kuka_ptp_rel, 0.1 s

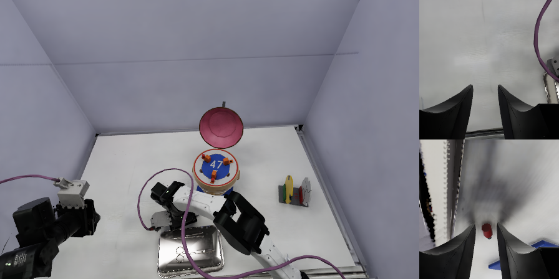R joints 55 134 105 -61 1 -55, 271 29 12, 1 0 -100, 94 34 1, 28. L joints 14 40 50 -50 14 13, 216 325 218, 77 -7 -64, -9 -100 -1, 35. Camera -46 -53 878, 65 -1 -76, -4 -100 -2

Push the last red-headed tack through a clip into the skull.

R: GRIP(25.9)
L: GRIP(35.8)
